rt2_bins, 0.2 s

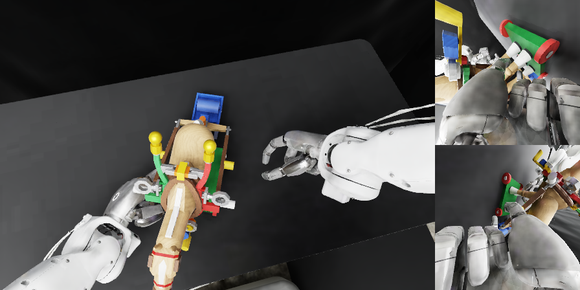R 401 -107 110, -21 65 -73, -78 34 53, 34, tips -42 -79 195, -39 -121 195, -18 -80 94, 2 -81 88, 23 -81 82. L 408 98 71, 3 -85 -52, 100 7 -6, 32, tips -41 80 195, -40 119 195, -17 77 97, 3 78 91, 24 78 85. Camera 265 36 727, 33 -7 -94, -21 -98 0

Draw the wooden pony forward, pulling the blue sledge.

0 128 128 128 128 128 128 120 126 133 129 126 122 129 128 128 128 128 128 128 128 128 128 127 147 131 128 128 128 162 128 128 128 128 128 128 128 128 128 128 128 128 128 128 128
